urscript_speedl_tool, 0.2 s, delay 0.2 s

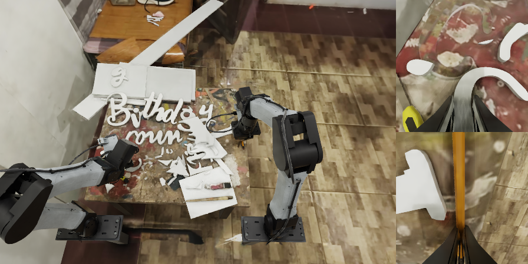R 190 870 451, 0 100 1, 99 0 12, 7. L -298 870 364, -25 77 58, 92 1 39, 22. Camera 883, 1 88 48, 100 -1 0

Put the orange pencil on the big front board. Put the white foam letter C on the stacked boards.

speedl(in_tool([-0.018, -0.031, -0.142, 0.01, 0.18, -0.28]), a=5) # right
rq_move(254) # right
speedl(in_tool([0.199, 0.033, -0.092, -0.16, 0.06, 0.03]), a=5) # left
rq_move(216) # left
